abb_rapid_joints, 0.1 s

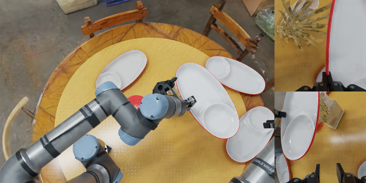R joints -105 -96 -77 -124 123 -74, 408 -344 407, -22 63 -75, 70 -43 -57, 30. L joints -111 -60 -120 -56 82 -78, 327 -53 372, 46 -32 -83, 68 -47 56, 4. Camera -25 -24 1316, 31 18 -93, 50 -87 0
T_ROB_R: MoveAbsJ [-105.3,-95.5,-76.8,-124.3,123.4,-74.0], vmax, fine, tool0;
T_ROB_R: g_MoveTo 30.4;
T_ROB_L: MoveAbsJ [-110.6,-60.4,-120.4,-56.2,82.2,-78.3], vmax, fine, tool0;
T_ROB_L: g_MoveTo 4.5;

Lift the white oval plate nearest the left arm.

T_ROB_R: MoveAbsJ [-105.3,-95.6,-76.8,-124.4,123.4,-74.0], vmax, fine, tool0;
T_ROB_R: g_MoveTo 30.2;
T_ROB_L: MoveAbsJ [-133.6,-68.9,-120.3,-46.7,96.1,-99.1], vmax, fine, tool0;
T_ROB_L: g_MoveTo 0.0;
